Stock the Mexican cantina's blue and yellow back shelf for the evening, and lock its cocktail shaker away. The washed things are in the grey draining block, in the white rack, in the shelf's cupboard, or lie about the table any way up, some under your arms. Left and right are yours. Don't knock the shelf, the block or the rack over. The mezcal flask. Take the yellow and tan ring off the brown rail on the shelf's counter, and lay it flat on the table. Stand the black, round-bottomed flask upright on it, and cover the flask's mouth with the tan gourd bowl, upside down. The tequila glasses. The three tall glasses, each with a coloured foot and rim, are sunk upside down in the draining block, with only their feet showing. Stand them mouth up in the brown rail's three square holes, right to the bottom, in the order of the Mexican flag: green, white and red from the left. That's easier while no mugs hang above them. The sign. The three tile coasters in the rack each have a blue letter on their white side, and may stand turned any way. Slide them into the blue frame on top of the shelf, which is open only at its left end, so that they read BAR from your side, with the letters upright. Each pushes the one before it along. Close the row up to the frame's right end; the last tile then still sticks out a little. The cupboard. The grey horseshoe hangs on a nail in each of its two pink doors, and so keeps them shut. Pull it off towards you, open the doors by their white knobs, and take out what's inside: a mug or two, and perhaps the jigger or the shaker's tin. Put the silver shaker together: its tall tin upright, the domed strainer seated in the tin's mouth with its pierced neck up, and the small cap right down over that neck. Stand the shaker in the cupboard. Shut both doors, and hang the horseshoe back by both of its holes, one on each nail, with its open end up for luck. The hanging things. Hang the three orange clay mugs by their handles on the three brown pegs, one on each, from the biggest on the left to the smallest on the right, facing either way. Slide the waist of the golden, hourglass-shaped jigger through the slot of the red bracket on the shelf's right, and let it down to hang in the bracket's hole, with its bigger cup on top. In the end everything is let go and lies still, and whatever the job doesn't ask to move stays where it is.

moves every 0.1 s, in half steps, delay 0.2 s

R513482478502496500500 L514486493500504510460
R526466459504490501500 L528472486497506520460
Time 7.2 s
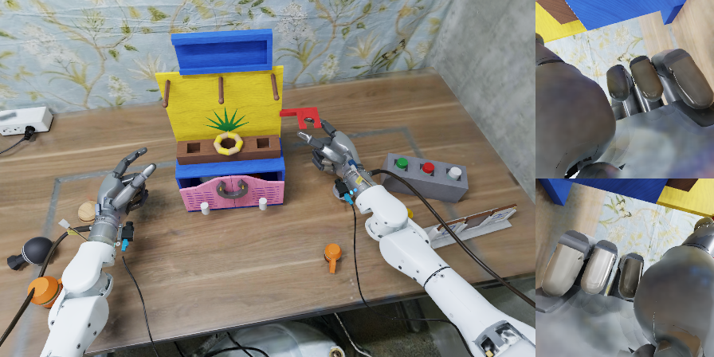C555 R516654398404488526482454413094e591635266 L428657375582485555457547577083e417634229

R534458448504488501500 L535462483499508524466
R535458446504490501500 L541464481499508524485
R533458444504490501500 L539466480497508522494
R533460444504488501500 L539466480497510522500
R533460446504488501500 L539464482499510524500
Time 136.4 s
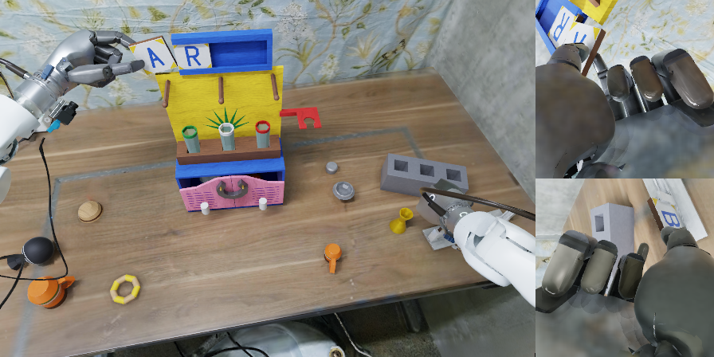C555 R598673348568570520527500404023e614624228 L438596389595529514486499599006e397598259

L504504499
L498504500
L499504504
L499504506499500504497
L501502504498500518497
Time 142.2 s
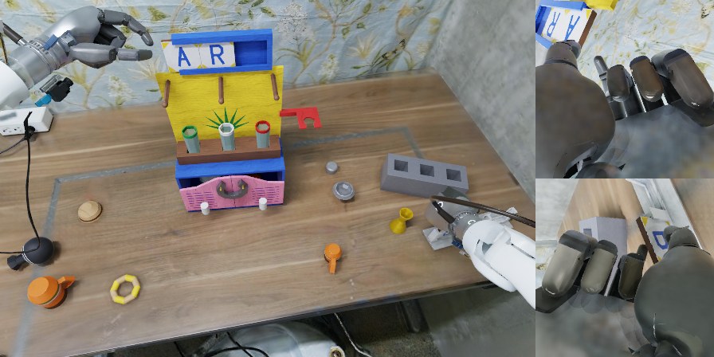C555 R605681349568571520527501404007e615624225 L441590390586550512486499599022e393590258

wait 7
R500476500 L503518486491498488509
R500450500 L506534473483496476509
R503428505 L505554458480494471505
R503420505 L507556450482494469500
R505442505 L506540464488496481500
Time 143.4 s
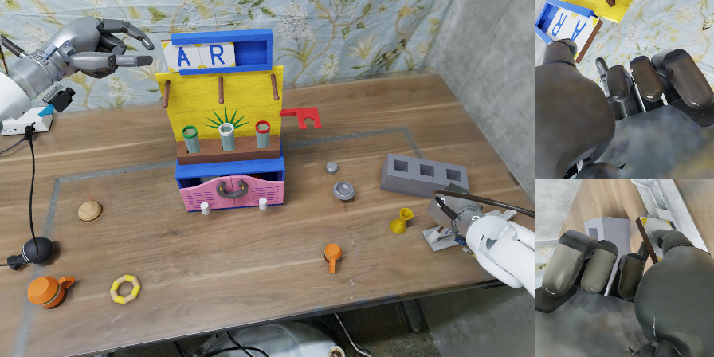C555 R605674348567572519527500404006e616623226 L442594386592538511484509598029e391592252

R487460503501500506496 L504530454497496487500
R468472495498500516496 L500516436506492485500
R462466497499500520496 L499524424506492485500
R464472496499502522496 L506526421509494488500
R462478495499502522496 L504516421515494489500
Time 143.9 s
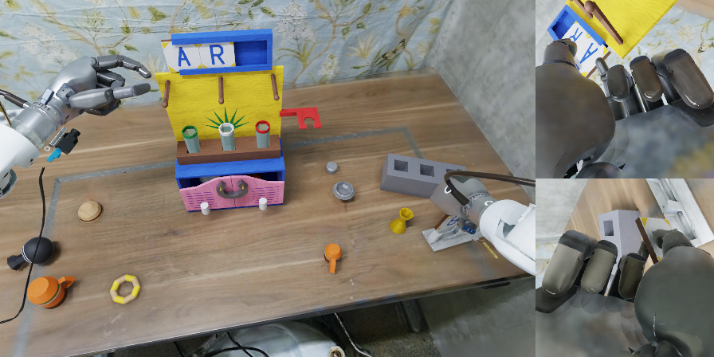C555 R599664347560578518527502404006e617622228 L441600372596522517480513597029e387595238

R460482495497502522496 L502514420517492489500
R476486499499500514496 L503514449508496494500
R467482499499502520496 L510520463503500495500e504518472
R446478492497502532496 L511514468506500493500e510526476
R464482496499502520496e502498498 L510512476503500495500
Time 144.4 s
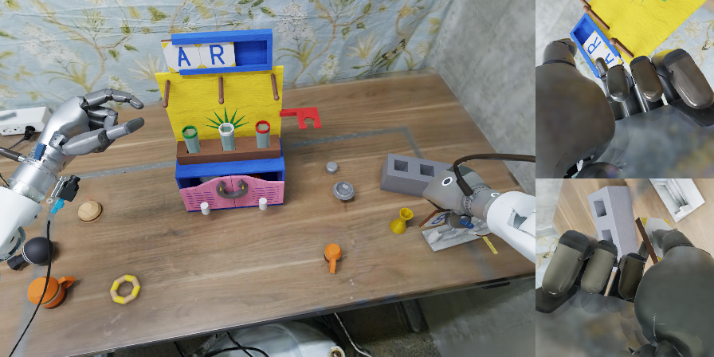C555 R589661346544588516526504404006e616623229 L441601358596513523476504597029e385595224

R466482496499502520496e502496498 L508512475506500493500
R447482488495502530496 L509510469508500492500
R463486493497502520496 L509518478503500495500
R464484496499502520496 L509520478501500494500
R445480491497502532496 L513516470504500491500
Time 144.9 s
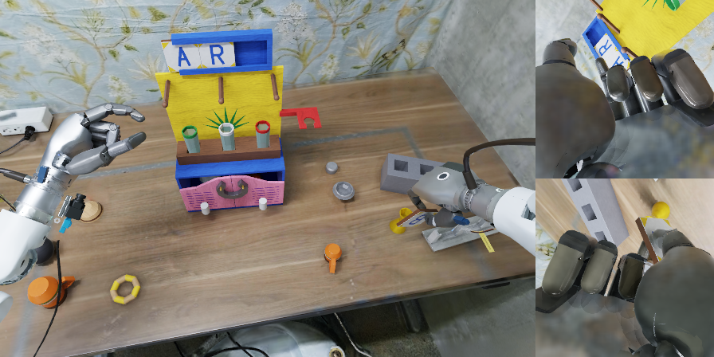C555 R577656344524596513523507403006e614624229 L443604351597507524476501597029e387600220

R460484495497502522496e499500496 L511518478503500495500e512528484
R462484495497502522496e501498496 L517522481502502492500e517538488
R443482489497500530496 L517520481503504488500
R459488491497500522496 L514520485502504492500
R457488492497502522496 L516522485501502494500
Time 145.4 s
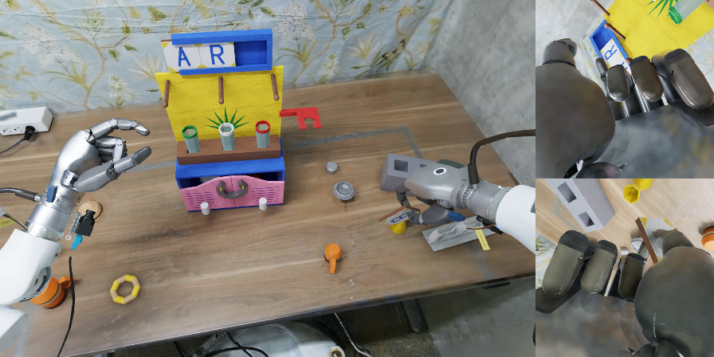C555 R565652341500600510520509403006e612626228 L446606346597498523477498597029e389605218

R443480491497502530496 L519524482502504490500
R457486492497500522496 L516522485500504492500
R459486493497500524496 L516526485500504492500
R443482491497502532496 L521522482502504490500
R458490495497502522496 L520524486499504494500
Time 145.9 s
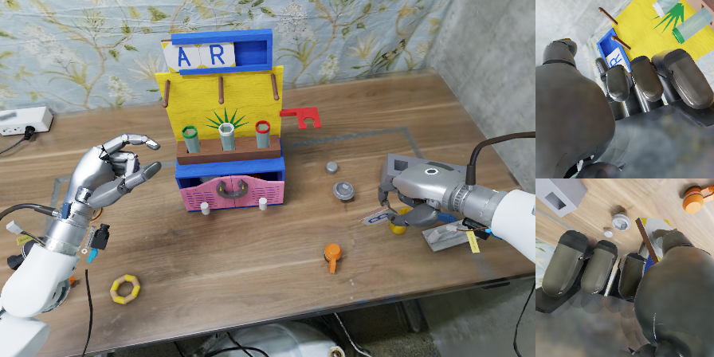C555 R552648339477597506517510402006e607630226 L450611342598491519480497598030e393612218

R455486492497502524496e486508491 L517524488500504492500
R441478490497502532496e479512485 L520522486502504490500
R457490490497500522496 L519522490500504492500
R455490490497500522496 L519524490500504492500
R443482489495502532496 L522524486500506490500
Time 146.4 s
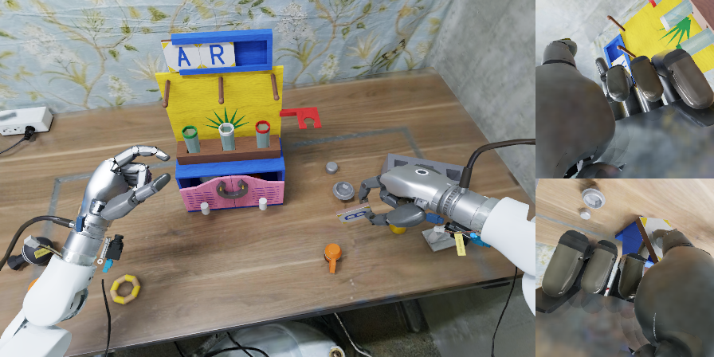C555 R541644337459591504514511402006e602633223 L454615339597485516483498599030e397617218

R455488490497500524496 L519520490499504494500
R455488490497500524496 L516520491500504492500
R443482489495502532496 L520522486502506490500
R457492490495502523496 L519522490500504492500
R455492490497500524496 L516520491500504492500
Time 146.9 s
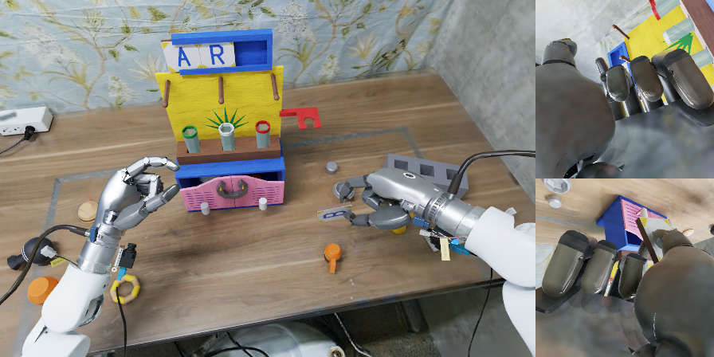C555 R528639335437578502510511401006e595636220 L458620336597477511488497599030e402623220

R443484489495502532496 L519522488502504490500
R455492490495500521496 L519520490499504494500
R453492489497500524496 L519520490500504492500
R443484489497502532496 L520522486502506490500
R454492487495500523496 L521522490499504494500
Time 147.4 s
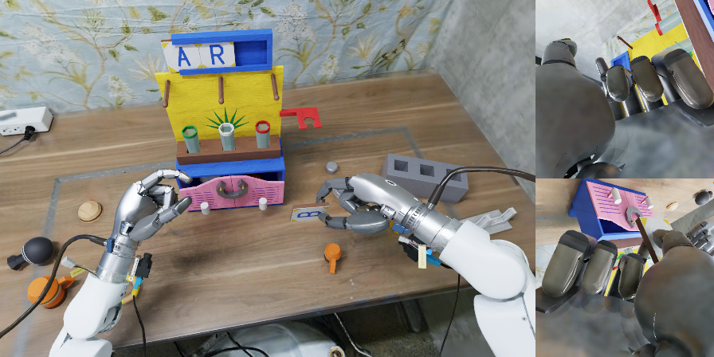C555 R518636333424565502507511401006e587638216 L461623334595470508490497599030e407628221

R454490487495500523496 L516520491500504492500
R443484489495502532496 L522522486502506490500
R453492489497500524496 L521522490499504494500
R458494488495500521496e482500490 L516518493499504494500
R457488492497500524496e480500489 L514516491502504492500e534522502
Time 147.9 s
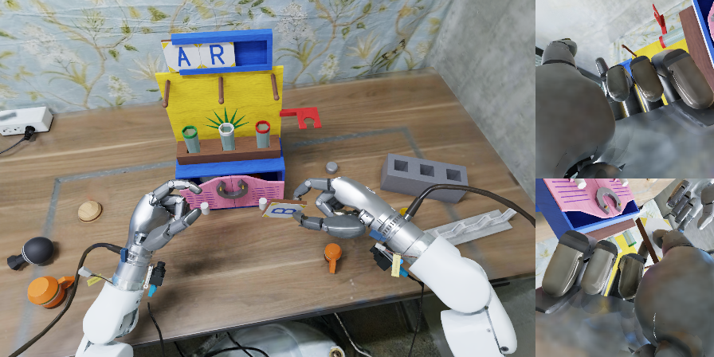C555 R505632330411546500504508400006e578640213 L466628331593464503495496600030e413632223

R452490487495498523496 L523520489500504492500e539524501
R471496491497500514496 L509512496
R479494495499500512496 L505510497499500496500
R479496495499500514496 L505508495501502496500
R477496495497500514496 L510510494
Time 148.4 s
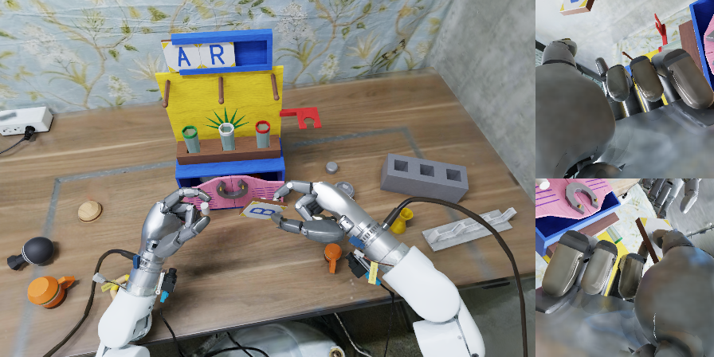C555 R497629329405532500503507400006e573640211 L468630330591459501497496600030e419636224

R481496496498502510496 L509508496501502496500
R484496496498502508496 L509506496e525512498
R484498496498500508496 L509508496e524512493
R484498496498500508496 L503508497498500498500
R484498496498500510496 L503508497498502498500
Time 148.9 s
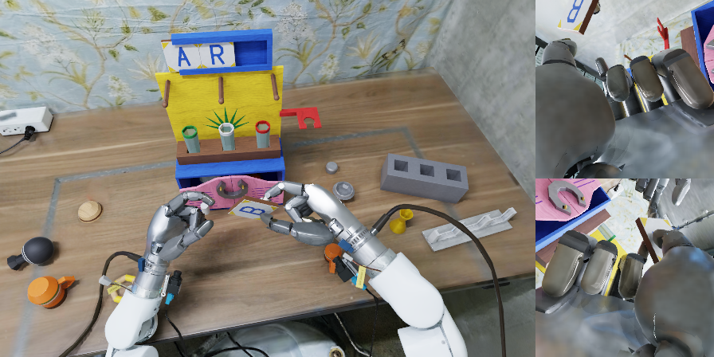C555 R493628328403524500501506400006e570640210 L471632328590457499498495600030e423637224

R490498498499500506496 L507506497
R496500499 L506504499
Le511504498
Le511504498
hold
